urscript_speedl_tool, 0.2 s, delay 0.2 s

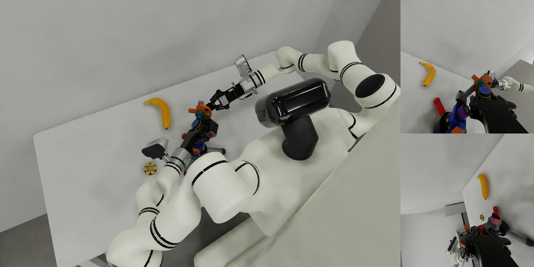R 40 840 681, -86 37 -35, 42 90 -9, 14. L -4 828 583, 39 16 91, 68 -72 -17, 35. Camera 1035, 0 83 56, 100 0 0

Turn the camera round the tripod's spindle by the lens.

speedl(in_tool([-0.014, -0.001, 0.007, 0.00, 0.00, 0.00]), a=5) # right
rq_move(255) # right
speedl(in_tool([0.000, 0.000, 0.000, 0.00, 0.00, 0.00]), a=5) # left
rq_move(255) # left
